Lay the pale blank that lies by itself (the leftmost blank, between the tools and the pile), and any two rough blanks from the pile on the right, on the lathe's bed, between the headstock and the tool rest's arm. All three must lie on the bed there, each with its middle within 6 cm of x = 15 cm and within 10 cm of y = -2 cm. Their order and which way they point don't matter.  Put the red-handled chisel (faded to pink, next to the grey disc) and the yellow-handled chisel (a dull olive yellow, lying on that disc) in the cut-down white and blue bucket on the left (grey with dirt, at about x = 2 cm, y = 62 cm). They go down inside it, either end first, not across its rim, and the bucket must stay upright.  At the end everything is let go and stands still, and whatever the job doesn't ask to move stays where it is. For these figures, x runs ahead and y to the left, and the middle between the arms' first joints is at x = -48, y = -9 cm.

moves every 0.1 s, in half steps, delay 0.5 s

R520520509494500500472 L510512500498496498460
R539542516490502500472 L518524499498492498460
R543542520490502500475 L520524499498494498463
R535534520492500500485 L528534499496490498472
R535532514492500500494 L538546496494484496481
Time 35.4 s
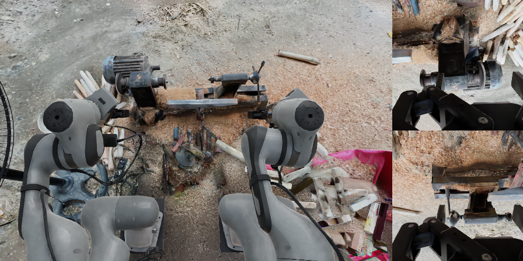C567 R563694355499589545400500499087e549647207 L420690354498588547400497501088e434647204

R543540518490502500500 L548558496492482496490
R543540522490502498500 L546556500494482494500
R539538520490502498500 L544554498494482494500
R539538518492502500500 L546554498494482496500
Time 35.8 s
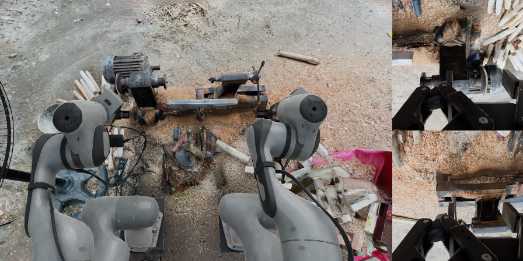C567 R569701358499592540400499500062e549640214 L423694354497589546400499497062e435647205

R541540518492500500500 L548554498494482496500
R541540518490500500500 L548554498494482494500
R541538518490502498500 L548556498494482494500
R541538520490502498500 L546556498494482496500
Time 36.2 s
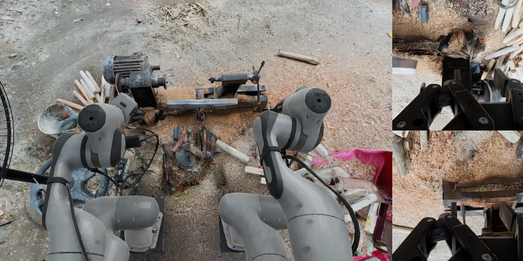C567 R577709361499594533400499501059e551633223 L432705353495591540401501484048e437645206

R541540518490500500500 L548554498494482496500
R541540518490500500500 L548554498494484494500
R539540522492502500500 L548556498494484494500
R537538522492502500500 L546556498494482496500
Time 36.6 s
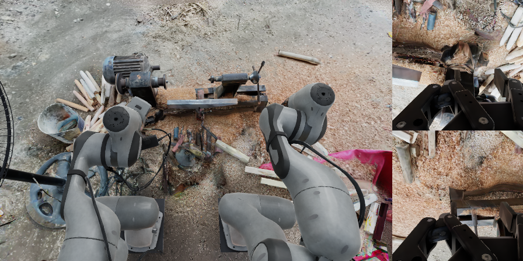C567 R585717364499596526400499502059e553627235 L442716352493593535404504471048e439641210

R539540520490500500500 L548556498494482496500
R539538520490500500500 L548554500494482494500
R537540520490502500500 L546554498494482494500
R537540518492502502500 L546554498494482496500
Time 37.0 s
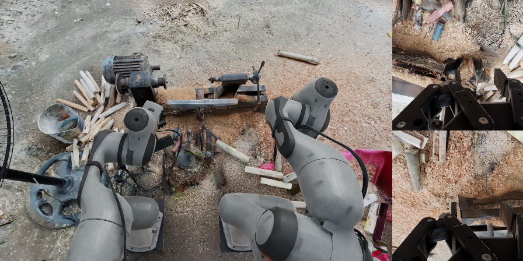C567 R593726367500598519400499503059e555623248 L451727351492595529409505459048e441636218

R539540520492502502500 L546554500494482496500
R539538520490500500500 L546554500494482494500
R539538520490500500500 L546554500494484494500
R539540520490502500500 L546554498494484496500
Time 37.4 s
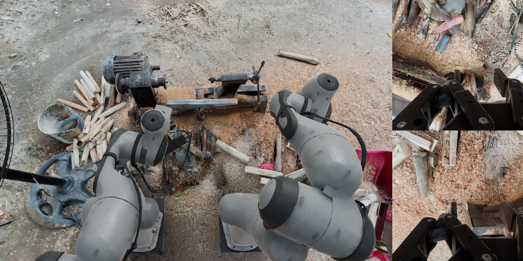C567 R601734371500599512400500504059e558621263 L460739350492597523416506447048e443630228

R539540520490502500500 L546556498494482496500
R539540518490502500500 L546556500494482496500
R539538518490500502500 L544556502494482494500
R541538516490500502500 L546554500494482494500
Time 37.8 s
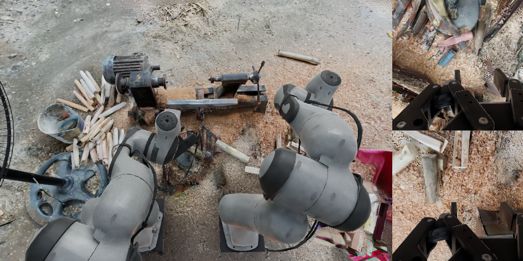C567 R609742374500600505400499505059e559621277 L470750349493598518423506436048e447624242

R539538518490502500500 L546554500494484496500
R537540520490502500500 L546554498494484496500
R537540520490502500500 L546556500494482494500
R537536518492502502500 L542552500494484494500
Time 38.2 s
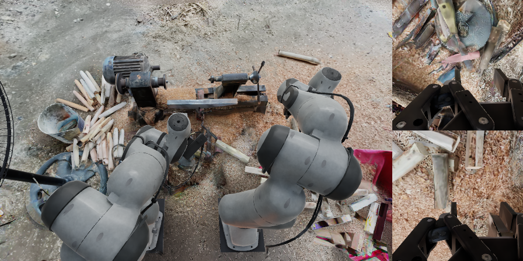C567 R617751378500600498400500506059e561625292 L479762348494599512432505426048e449622259

R523522513 L528534503496490498500
R516518509496500500500 L522524503498492500500
R516514507494500500500 L520520499498492500500
R518520509494500500500 L524526495496492498500
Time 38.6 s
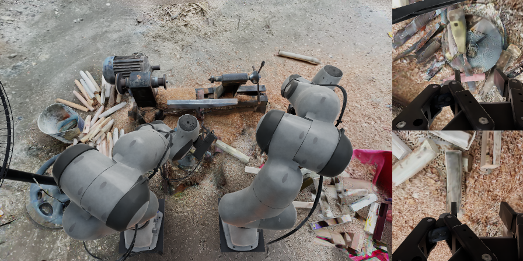C567 R625759381499600491400500507059e563631305 L488773347496600506442503418048e448622279

R516518509 L516524501496492498500
R510510505498500500500 L512516503
R508508504 L514512497500496500500
R508510506496500500500 L510512500
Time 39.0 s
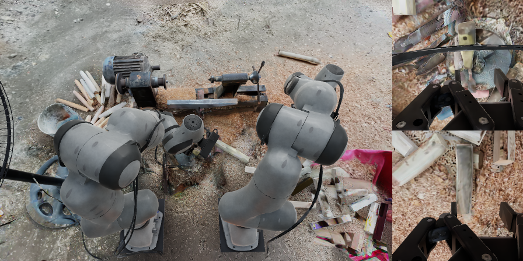C567 R630764383499599487400500508059e565635313 L494780347498600503449502414048e441626297

R508510504 L508514502498496498500
R510508505 L510514502
R508508504498502502500 L510512500500496498500
R504506502 L506506502
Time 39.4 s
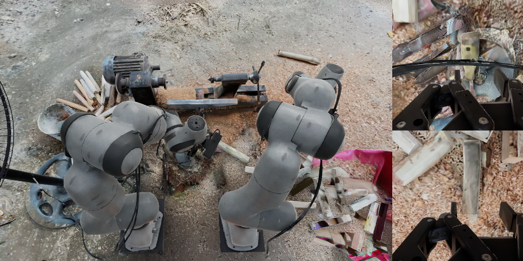C567 R633767384499599485400500508059e566639317 L498784347499600501453500412048e441630303

hold
hold
hold
hold
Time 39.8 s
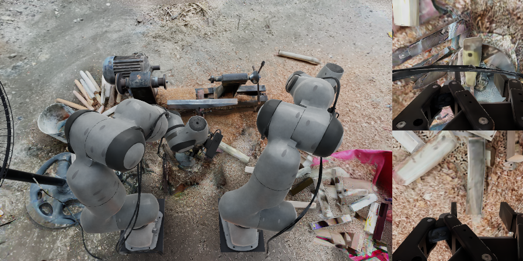C567 R634769385499599483400501508059e567641319 L500786347500600500456500410048e442631306

R494516502498498500500 L500514500
R490534502498496500500 L500526498
R490552504 L502540498
R496554504500498498500 L500542500500498500500
R498542502 L500538502
R500526502500498500500 L502524502
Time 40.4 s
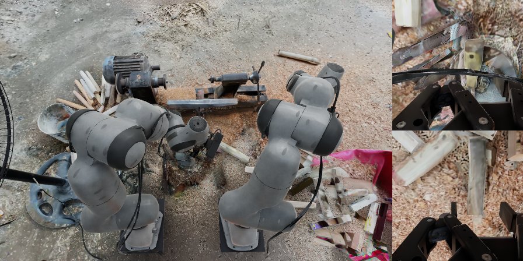C567 R634769385498598483400500509059e568642320 L500787347500600500457500410048e442632308

R500520502 L500518502
R502520502 L498518502
R502522502 L500522500500498500500
R502518502 L504520500
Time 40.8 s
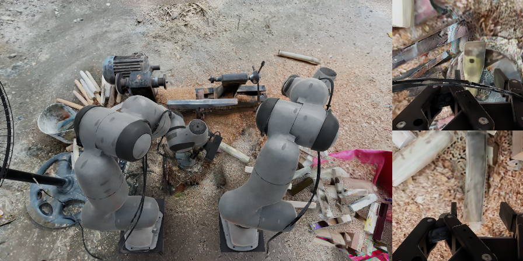C567 R632778385499598481400500507059e568645324 L500794346500600500457500410048e444636313

R502514502 L502514502
R502514502 L500512500
R502518502 L500514500
R502514504 L502512502
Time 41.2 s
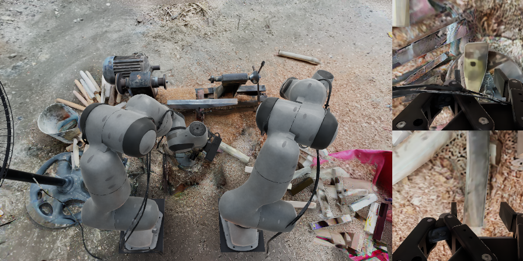C567 R632783385499598481400500506059e569647325 L499799346500600500458500409048e447639316

R502508502 L502506500
L502502502
hold
hold
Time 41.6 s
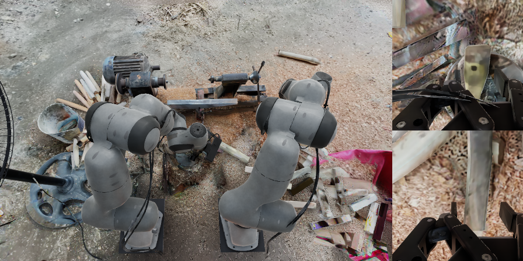C567 R632786385499598481400500506059e570649326 L499802346500600500458500409048e448641319

hold
hold
R500500502500500500460 L500500500500498500460
R500500502500500500460 L500500500500498500460
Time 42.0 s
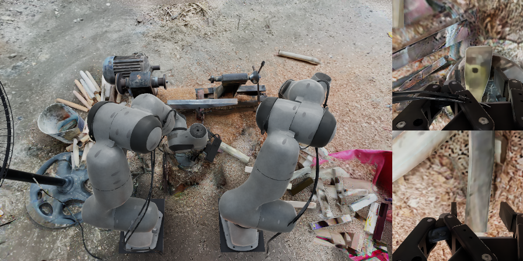C567 R632787386499598481400500506059e570650327 L500803346500600500458500409048e449642320

R500500500500500500460 L500500500500500500460
R500500500498500500460 L500500500500500500464
R500500500498500500463 L500500500500500500473
R500500500500500500467 L500500500500500500475
R500500500500500500467 L500500500500500500475
R500500500500500500467 L500500500500500500475
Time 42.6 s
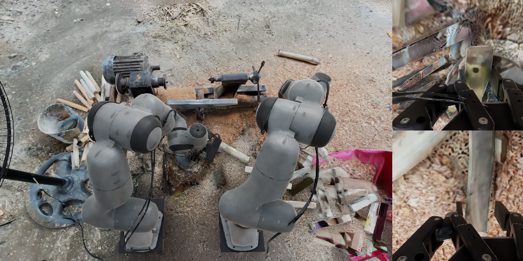C567 R632787386499598481400500506041e570650327 L500803346500600500459500409032e449642320

hold
hold
hold
hold
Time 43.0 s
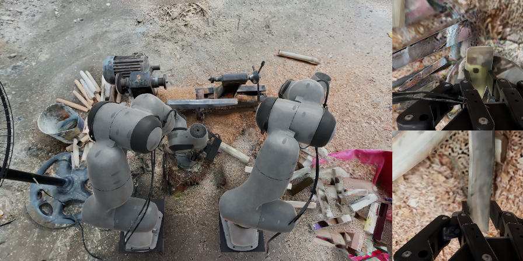C567 R632787386499598481400500506032e570650327 L500803346500600500459500409025e449642319

R500480498 L498482498
R500460498 L496464498
R500416498 L485436489
R498392496 L473422479
R498428496 L479450481
R498480496 L490482491
R502518498 L506506498
R502508502 L504504502
R500492504
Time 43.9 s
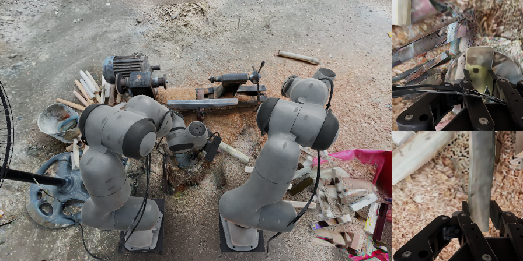C567 R633776386499598481400500506032e569646324 L499795346500600501459501409025e446637314

hold
R500504498
R500504500
hold
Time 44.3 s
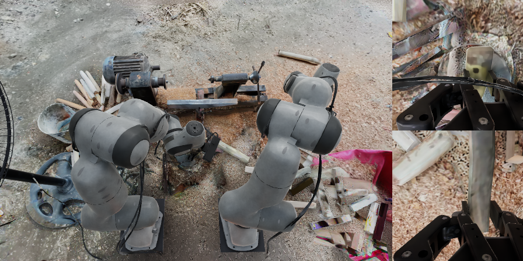C567 R633771385499598481400500506032e568642321 L497791344500600500459500409025e444633308

hold
hold
R490478502 L478484495500510500490
R478454503 L456466492500522500490
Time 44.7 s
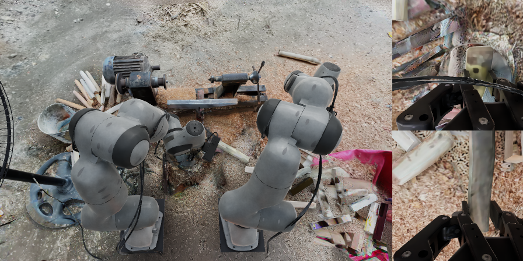C567 R632770385499598481400500506032e568642320 L497791344500600500459500409025e444633308

R458414504 L423446490498530500490
R448394505502500502490 L413438488498536498490
R446386505 L411434484498540498490
R450392502500498502490 L405428483500546500490e603474283
R448400505 L387420478500556500490e593488271
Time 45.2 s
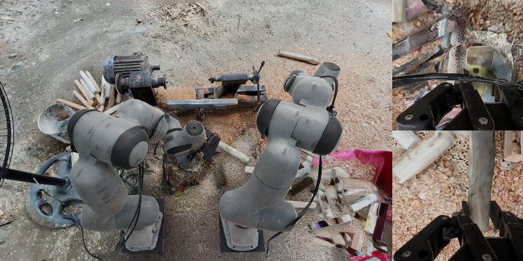C567 R631768386499598481400500506032e567641319 L495789344500600500454500411025e443631305

R444402509500500502490 L371408478500562496490e567502268
R444422509 L377408482500560490490e540512296
R450440508 L393412485497558486490e520518329
R452456510500498500490 L411420488497552486490e507520365
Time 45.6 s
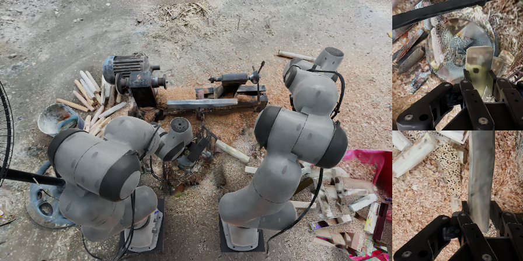C567 R621747388497599483400498505032e562632308 L482779343499600500438499422025e443624286

R447460513 L422436492495544488490e502516410
R442458511 L430456495496532494490
R440464511 L440474503494526498490
R439474515500500500490 L434472507494524498490
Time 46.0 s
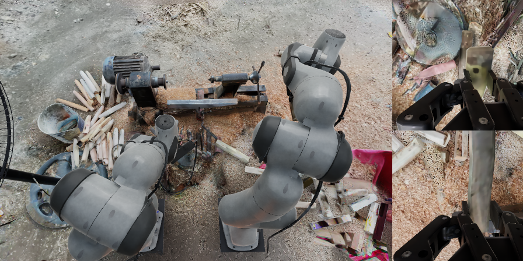C567 R610729390496599484400497505032e559627299 L463770341495600498420495440025e453622261

R437480515 L434468507494524498490
R435482515502500502490 L434472505494526498490
R431488517 L434474505492526498490
R433492517 L432474507492524498490
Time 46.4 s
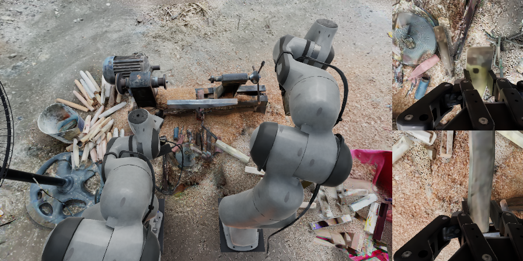C567 R598721393496599484400496504032e557625295 L447759339499600496406498465025e454625244

R433496517500500502490 L432474511492524498490
R433496519 L434478509492526498490
R433498519 L432478509492526498490
R433498519 L432476509492524498490
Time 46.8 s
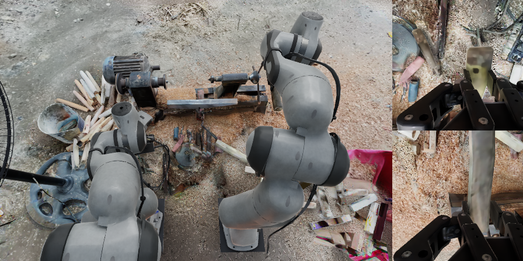C567 R585717397495599485400496503032e555625294 L433753340498600492402497482025e454625245

R431498521500498500490 L430476511492522500490
R435496521 L432478511490524500490
R433498519500500502490 L432480511490524500490
R433498519 L431480513490522500490
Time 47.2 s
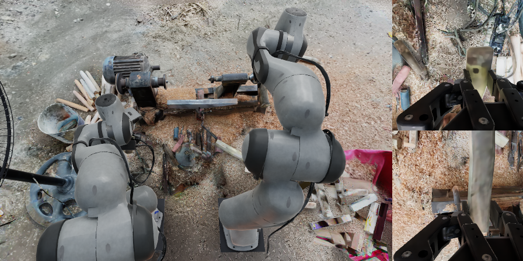C567 R571716401494599486400494503032e553625294 L419748341496599486400497501025e452623250

R433498519 L429480514490520502490
R433496521500500500490 L431482515490520502490
R433496521 L431484517488520503490
R433496519502500502490 L431486517488520505490
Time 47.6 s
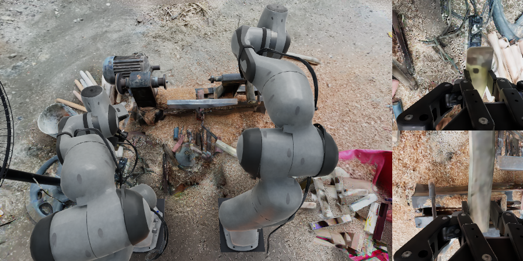C567 R556716405494599486400494502032e550625297 L405744342493598481402496518025e448622256

R433498519 L431486517488520505490
R433498521 L431488519488520505490
R433498523 L429488520486518507490
R433498521500500502490 L429488522486518509490
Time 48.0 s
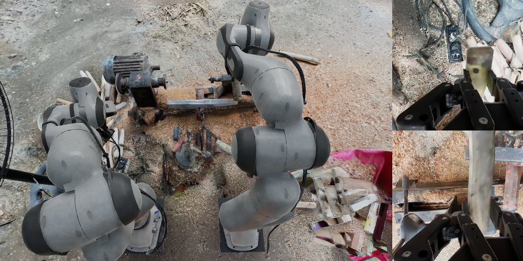C567 R542716409493599487400493501032e547627300 L391740345487596476406496533025e443620264

R433496519 L431490523486516509490
R433496519 L431490523486516509490
R431498521 L429492524486516509490
R431498521500498500490 L431494525486514509490
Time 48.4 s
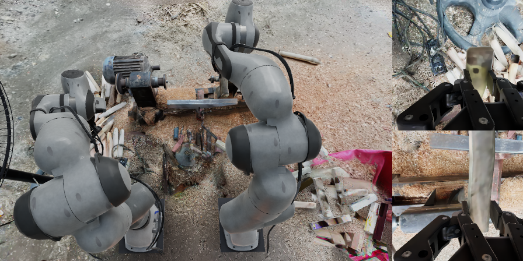C567 R528715413492599488400492501032e544628303 L376737348479593470412495546025e436620271

R435496521 L431494525485514511490
R435496519500500502490 L431494527485514511490
R435506519 L431496527485514513490
R437516521 L429494528485514513490
